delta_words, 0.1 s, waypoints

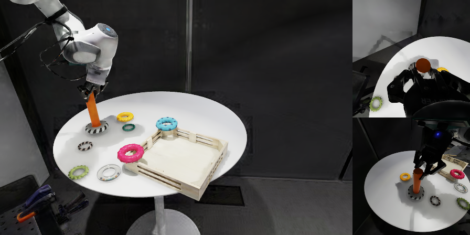R -383 353 842, -46 83 31, 56 0 83, 39. Camera 528, 0 48 88, 100 1 0

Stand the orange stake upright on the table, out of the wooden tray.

R down 7 away 13 tipaway 1 cw 1 tipleft 1 close 39
